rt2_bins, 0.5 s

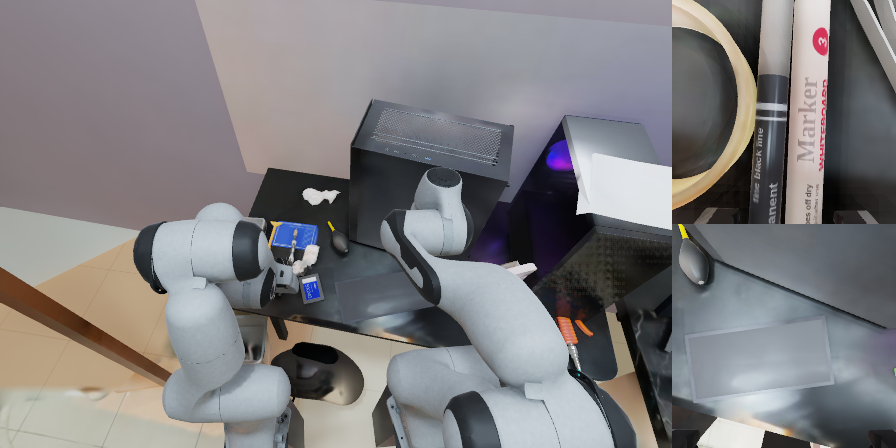R 330 -234 309, 1 2 -100, -2 -100 -2, 78. L 360 202 21, 0 0 -100, -13 -99 0, 44. Camera -157 12 1159, 56 -4 -83, -7 -100 -1

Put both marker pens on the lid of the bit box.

0 128 128 128 128 128 128 0 128 128 123 128 128 128 112
